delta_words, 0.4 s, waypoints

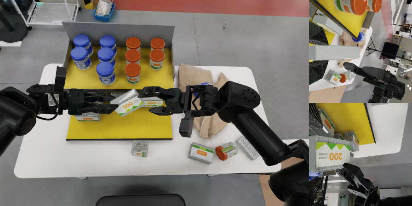R -17 625 307, -88 45 14, -44 -89 14, 93. L -108 636 309, 93 34 15, 25 -29 -92, 26. Camera 866, 5 89 44, 100 -6 0

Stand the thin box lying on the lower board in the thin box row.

R right 54 up 5 near 5 tipnear 3 cw 5 tipleft 2 open 1 L right 12 down 10 away 5 tipaway 2 cw 2 tipleft 3 close 26
